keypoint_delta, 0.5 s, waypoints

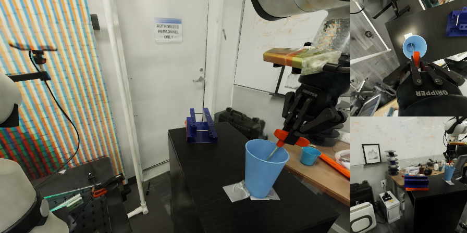R 247 191 284, -22 98 2, 9 0 100, 16. Camera 365, -1 42 91, 100 3 0

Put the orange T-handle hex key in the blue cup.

R508512499503500516500500484
